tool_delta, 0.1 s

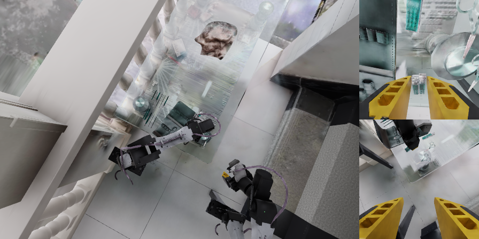R 233 862 -124, -34 83 43, 84 7 54, 53. L 60 1026 57, -1 100 1, 90 1 -44, 24. Camera 1043, 0 99 13, 100 0 0

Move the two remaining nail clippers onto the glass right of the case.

R500506485495501496499 L486500514501496500499
